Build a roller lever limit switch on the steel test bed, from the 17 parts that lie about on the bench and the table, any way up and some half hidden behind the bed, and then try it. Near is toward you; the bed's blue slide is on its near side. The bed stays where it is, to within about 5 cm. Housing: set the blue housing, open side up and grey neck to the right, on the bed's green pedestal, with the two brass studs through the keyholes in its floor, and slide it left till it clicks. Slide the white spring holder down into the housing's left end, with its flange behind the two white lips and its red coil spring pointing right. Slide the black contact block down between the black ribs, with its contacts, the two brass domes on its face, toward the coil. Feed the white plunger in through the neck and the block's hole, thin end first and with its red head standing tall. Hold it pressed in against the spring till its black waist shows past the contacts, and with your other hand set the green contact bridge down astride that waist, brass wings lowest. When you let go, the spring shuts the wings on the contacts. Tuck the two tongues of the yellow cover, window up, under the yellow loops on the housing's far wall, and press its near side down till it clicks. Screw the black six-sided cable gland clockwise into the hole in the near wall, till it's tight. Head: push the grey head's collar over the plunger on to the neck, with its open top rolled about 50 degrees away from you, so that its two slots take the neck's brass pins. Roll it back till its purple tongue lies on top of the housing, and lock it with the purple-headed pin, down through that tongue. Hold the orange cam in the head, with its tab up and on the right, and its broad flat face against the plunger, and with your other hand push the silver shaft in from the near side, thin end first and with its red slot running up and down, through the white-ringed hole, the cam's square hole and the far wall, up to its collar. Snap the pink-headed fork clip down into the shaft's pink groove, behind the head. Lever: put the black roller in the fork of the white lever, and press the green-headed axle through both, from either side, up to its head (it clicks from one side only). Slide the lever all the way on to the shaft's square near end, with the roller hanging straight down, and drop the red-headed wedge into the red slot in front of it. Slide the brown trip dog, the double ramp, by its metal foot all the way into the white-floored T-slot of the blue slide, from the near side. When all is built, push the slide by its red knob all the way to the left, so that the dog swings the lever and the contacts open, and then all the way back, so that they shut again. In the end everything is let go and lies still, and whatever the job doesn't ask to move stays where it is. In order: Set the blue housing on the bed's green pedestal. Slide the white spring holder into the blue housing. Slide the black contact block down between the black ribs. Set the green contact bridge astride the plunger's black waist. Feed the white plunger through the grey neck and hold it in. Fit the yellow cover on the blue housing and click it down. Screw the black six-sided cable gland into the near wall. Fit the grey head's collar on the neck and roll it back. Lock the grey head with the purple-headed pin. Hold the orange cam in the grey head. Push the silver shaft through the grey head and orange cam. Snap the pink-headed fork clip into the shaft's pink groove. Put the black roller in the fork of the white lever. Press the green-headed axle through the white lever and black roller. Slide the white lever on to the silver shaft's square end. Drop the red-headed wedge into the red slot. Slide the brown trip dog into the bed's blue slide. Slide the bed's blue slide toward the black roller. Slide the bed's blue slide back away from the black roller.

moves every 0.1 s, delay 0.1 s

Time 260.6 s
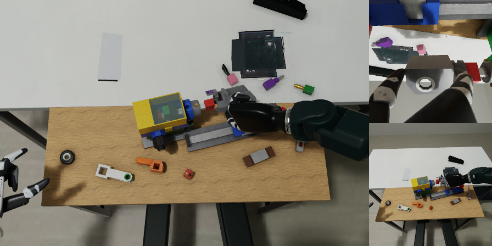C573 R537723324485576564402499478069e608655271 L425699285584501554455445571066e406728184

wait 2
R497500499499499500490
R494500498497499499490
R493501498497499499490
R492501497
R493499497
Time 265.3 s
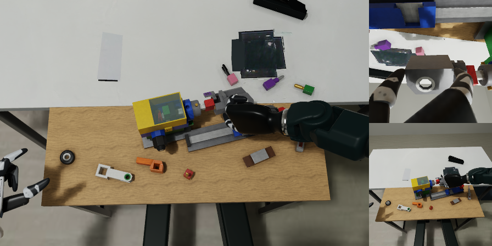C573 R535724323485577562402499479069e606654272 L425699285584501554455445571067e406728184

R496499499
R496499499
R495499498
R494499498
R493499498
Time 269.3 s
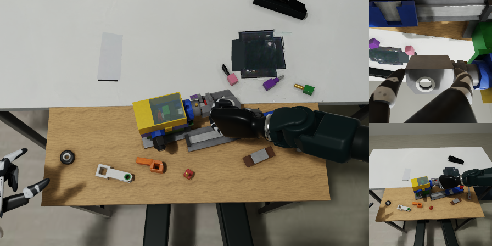C573 R527723321486575564402500479069e601655274 L425699285584501554455445571067e406728184

R496500499
R496500499
R496500499
R495500498
R495500498
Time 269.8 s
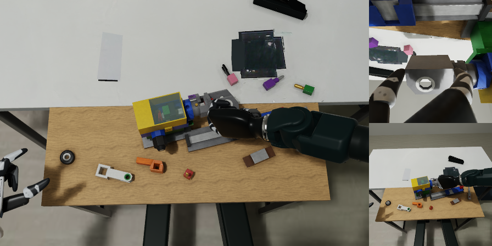C573 R526723321486575565402500479069e600655275 L425699285584501554455445571067e406728184

R494499496500499502490
R494499496
R495499497
R493499497
R492499497499500500490
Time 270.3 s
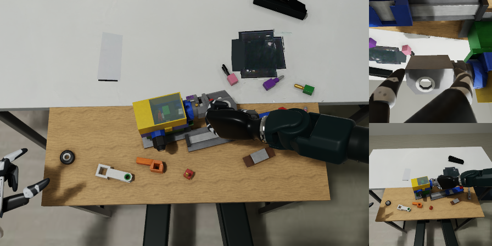C573 R525723320486575565402499479069e600655275 L425699285584501554455445571067e406728184

R492499497
R493499497
R494499497
R494499497
R493499497
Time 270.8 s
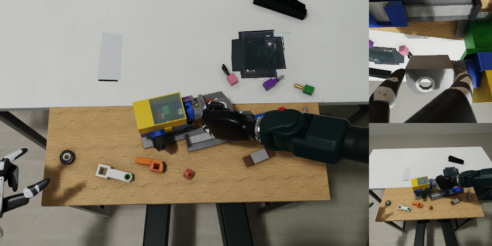C573 R522723320486575564402499480069e598655276 L425699285584501554455445571067e406728184

R495499497
R495499497
R496499498
R496499498
R496499497
R496499497
R496499498
R496499498
R497500498
R498502498506499502490
R499503498513500503490
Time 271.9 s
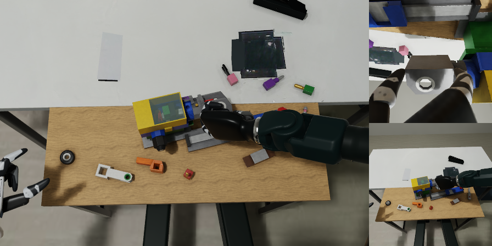C573 R522723320487574566402500480069e598656276 L425699285584501554455445571067e406728184

R499505497515500505490
R499506496514499505490
R499507497514499505490
R500507497515499505490
R499508497515500505490
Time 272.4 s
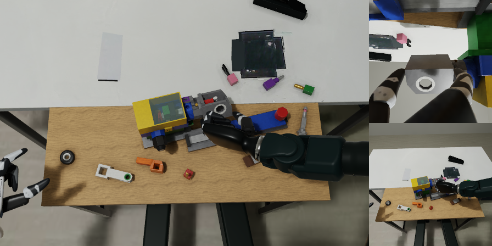C573 R522725319483554582402500480069e601663275 L425699285584501554455445571067e406728184

R499508497514500505490
R499508497514499504490
R499509498515499504490e508538491
R499509498515500504490e508542489
R500511498514500505490
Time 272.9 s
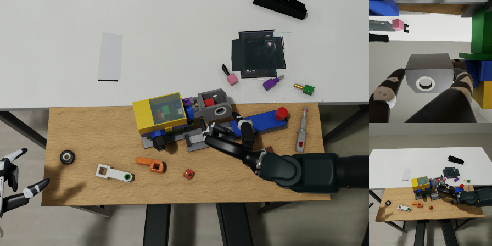C573 R522727320480531593402500479069e603674273 L425699285584501554455445571067e406728184

R499511499514500504490
R499510499514500504490
R499509499510500503490e502532488
R499508499507500502490e503528488
R500508498506500502490
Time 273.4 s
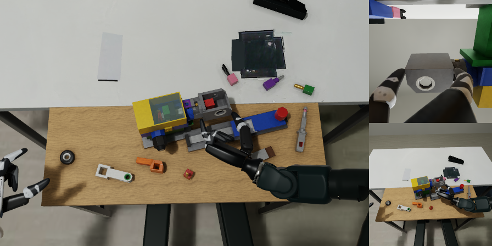C573 R522729320479505598402499479069e604690268 L425699285584501554455445571067e406728184

R499507498505499501490
R499507499505499501490
R499506499506500501490e499517493
R499506499506500501490e498518492
R499507498506500501490
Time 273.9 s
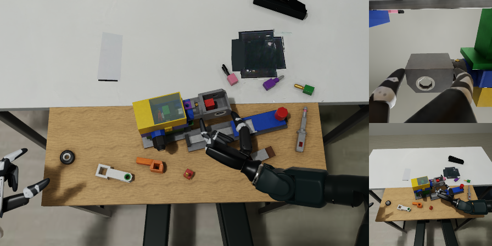C573 R522730321479494598402498479069e604697265 L425699285584501554455445571067e406728184

R499507499506499501490
R499507499506500501490
R499506499504500500490
R499505499
R499505499
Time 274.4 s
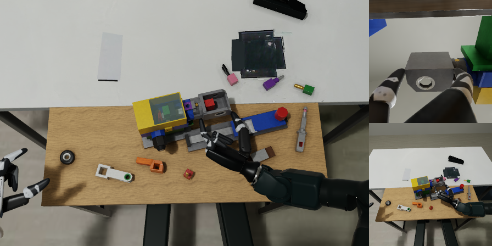C573 R522730321479485597402497479069e603702263 L425699285584501554455445571067e406728184

R499504499
R499504499
R499504499
R499504499
R499505499
R500503499
R501501500500500500490
R501501500500500500521
R501502500501500499521
R501502500501500499517
R502503500500500499505
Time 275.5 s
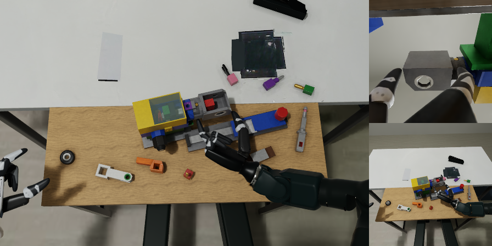C573 R521730320479485597402496478078e602703263 L425699285584501554455445571067e406728184

R504503501
R504503501
R504503501
R503502501
R502502500
hold
